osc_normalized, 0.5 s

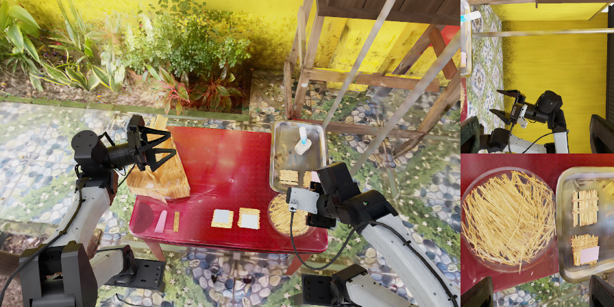R 206 -202 159, 36 19 -92, 93 -7 35, 69. L 282 197 296, 37 -93 1, 1 1 100, 80. Camera -94 17 919, 50 2 -86, 8 -100 2

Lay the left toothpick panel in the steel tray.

done
